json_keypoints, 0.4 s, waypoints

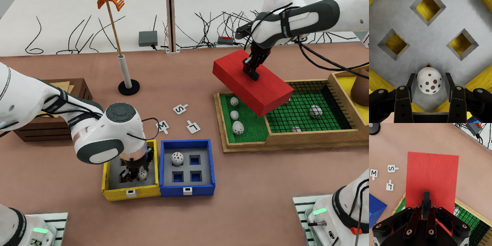R 540 -315 215, 7 5 -100, 54 -84 0, 17. L 183 141 75, 0 0 -100, 74 -67 0, 45. Camera -195 7 869, 60 -4 -80, -7 -100 0
{"right": {"points": [531.8, -321.1, 334.8, 530.4, -299.5, 215.3, 550.5, -331.1, 215.2]}, "left": {"points": [183.6, 141.6, 194.8, 207.3, 119.5, 74.8, 159.5, 162.8, 74.7]}}

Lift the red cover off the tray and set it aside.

{"right": {"points": [625.3, -365.4, 341.9, 621.0, -353.4, 222.1, 638.6, -363.2, 222.2]}, "left": {"points": [182.1, 141.6, 250.5, 205.7, 120.0, 130.5, 158.1, 163.4, 130.6]}}
